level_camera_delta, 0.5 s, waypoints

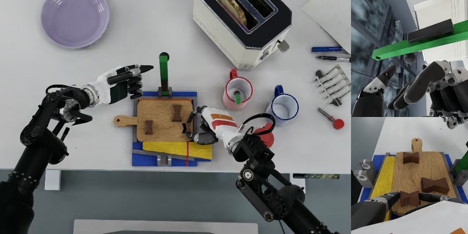R 33 1195 244, -84 54 3, 3 -1 100, 24, tips -50 108 195, -57 155 213, -54 106 159, -75 108 152, -95 111 146. L -65 1095 374, 81 -26 53, 6 93 37, 42, tips 34 105 189, 38 179 197, 42 129 142, 58 138 132, 77 145 123. Camera 1260, 0 97 22, 100 0 0

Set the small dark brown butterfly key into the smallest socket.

R493503506499499501476i500500500 L500500500500500500499t500501500i500499500r500500500
